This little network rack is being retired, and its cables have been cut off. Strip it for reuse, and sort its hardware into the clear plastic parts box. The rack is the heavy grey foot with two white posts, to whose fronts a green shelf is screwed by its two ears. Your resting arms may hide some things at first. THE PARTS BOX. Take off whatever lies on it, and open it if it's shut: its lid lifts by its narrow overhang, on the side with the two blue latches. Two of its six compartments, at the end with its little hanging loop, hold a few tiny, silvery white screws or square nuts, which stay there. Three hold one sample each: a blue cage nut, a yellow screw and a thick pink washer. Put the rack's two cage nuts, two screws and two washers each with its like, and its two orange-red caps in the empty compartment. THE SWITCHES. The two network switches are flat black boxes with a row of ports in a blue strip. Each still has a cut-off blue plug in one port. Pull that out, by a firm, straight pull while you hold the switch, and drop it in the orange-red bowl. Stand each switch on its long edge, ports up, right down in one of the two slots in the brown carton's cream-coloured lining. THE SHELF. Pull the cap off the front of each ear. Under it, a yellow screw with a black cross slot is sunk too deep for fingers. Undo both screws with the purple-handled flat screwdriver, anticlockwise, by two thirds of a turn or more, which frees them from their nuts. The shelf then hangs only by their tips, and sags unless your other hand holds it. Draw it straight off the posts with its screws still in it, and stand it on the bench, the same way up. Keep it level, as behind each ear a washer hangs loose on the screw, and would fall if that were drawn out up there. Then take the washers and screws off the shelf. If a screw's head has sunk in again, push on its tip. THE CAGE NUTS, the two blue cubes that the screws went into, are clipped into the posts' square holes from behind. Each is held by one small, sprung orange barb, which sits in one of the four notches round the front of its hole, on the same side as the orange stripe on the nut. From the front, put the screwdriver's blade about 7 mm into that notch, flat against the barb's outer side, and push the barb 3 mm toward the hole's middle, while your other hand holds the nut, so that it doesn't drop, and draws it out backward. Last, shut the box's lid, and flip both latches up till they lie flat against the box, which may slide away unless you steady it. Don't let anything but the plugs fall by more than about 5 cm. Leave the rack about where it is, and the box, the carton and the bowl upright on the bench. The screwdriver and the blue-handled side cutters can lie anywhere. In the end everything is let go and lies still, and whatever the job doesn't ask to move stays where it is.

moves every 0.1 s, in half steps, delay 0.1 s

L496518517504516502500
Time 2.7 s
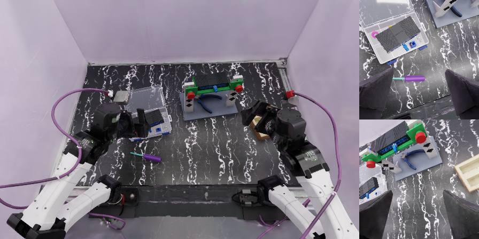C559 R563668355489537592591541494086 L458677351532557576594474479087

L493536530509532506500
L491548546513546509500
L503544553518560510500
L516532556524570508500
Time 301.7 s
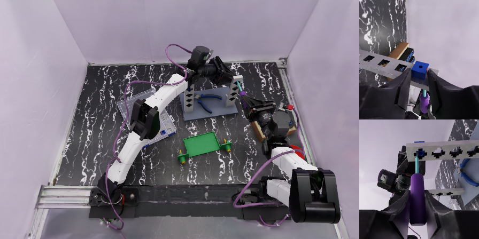C559 R561683384477506597500600494022 L556685413588536531536407506027

R500506500 L500500514
R500506500 L500500514
R500506500 L499500513
R500506500 L499500513501496497500
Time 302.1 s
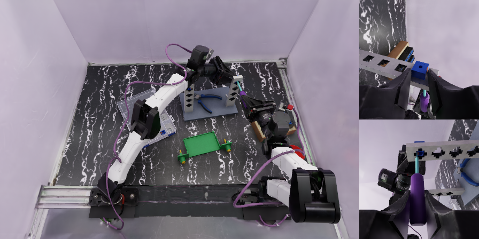C559 R561683384477506597500600494022 L556685413589535529535407506027

R500506500 L499500513501494497500
R500506500 L499500513501494497500
R500506500 L499500513501494497500
R500506500 L499500513
R500506500 L499500513502494499500
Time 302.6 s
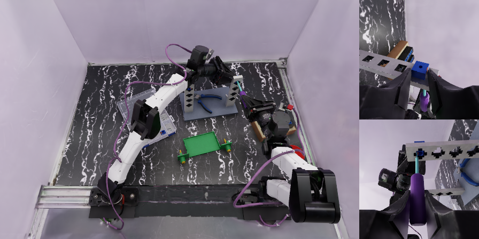C559 R561683384477506597500600494022 L556685413589535528535406506027

R500506500 L498500511502494499500
R500506500 L499500510503494501500
R500506500 L499500510503494501500
R502506499 L499498510502494503500
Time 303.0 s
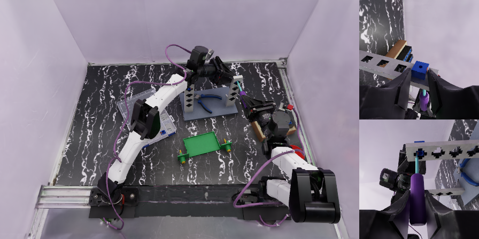C559 R561683384477506597500600494022 L556685413590533527533406506027

R502506499 L498498508502494503500
R500506500 L498498508502494503500
R500506500 L498498508504494502500
R500506500 L498498508503494501500
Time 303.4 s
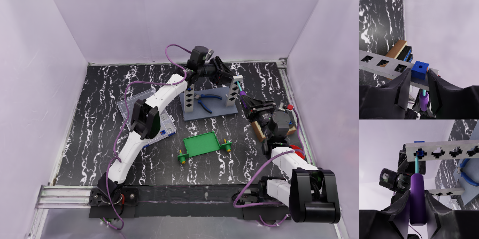C559 R561683384477506597500600494022 L556685413590534527533406506027

R502506499 L498498508503494501500
R500506500 L498498508503494501500
R500506500 L500500507
R500506500 L500498507
R502506499 L498500508
R500502500500500500506 L498498508503494501506
L499498510
R500500500 L498498511
R500494500503502501506 L499498513
R501494502 L497498514
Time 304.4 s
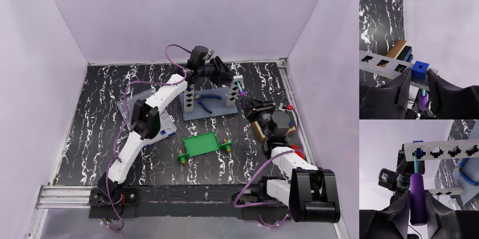C559 R561683384476507597500600493022 L556685413590534527533406506027

R503494501 L498498515
R502492499 L498498515
R502494499 L498498515
R502492499 L499498517
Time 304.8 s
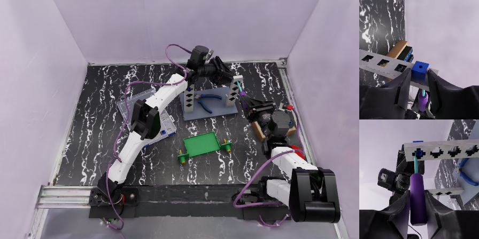C559 R561683384476507597500600493023 L556685414589535528534406507027

R502492499 L498498515
R500460504516500499500 L499498513
R502462506514500500500 L500498512
R502464506513500499500 L500498512
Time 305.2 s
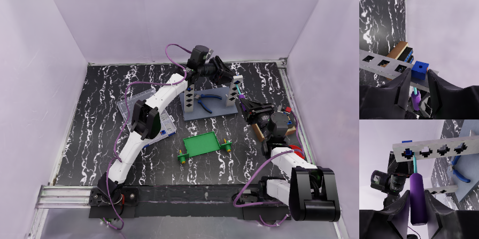C559 R561688383476512596500599487023 L556685414589536529535407508027

R502464506513500499500 L500498512
R500468504513500499500 L500498512
R500468504512500500500 L500498512
R500470504512500500500 L500498512
R500470504512500500500 L500498512
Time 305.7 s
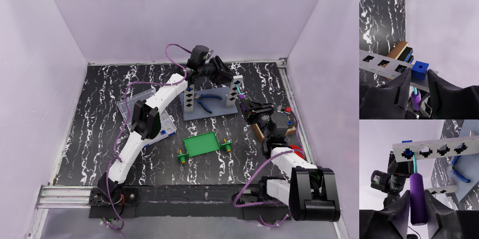C559 R561688383476512596500599487023 L556685414589536529535407508027

R500472504512500500500 L500498512
R499474503512500500500 L500498512
R499474503512500500500 L500498512
R499474503512500500500 L500498512
R501476502509500499500 L500498512
